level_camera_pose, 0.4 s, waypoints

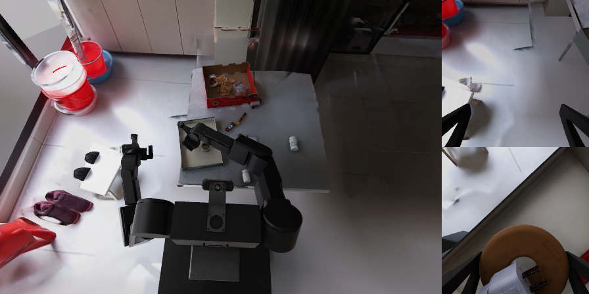R -143 1186 662, -31 93 20, 54 0 84, 86. L -393 1155 609, 0 62 78, 100 3 -2, 99. Camera 1255, 1 88 47, 100 -1 0
R464797416469593520554500584086 L402789402500562578600503498099

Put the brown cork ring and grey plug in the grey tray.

R463804415471594518554501584045
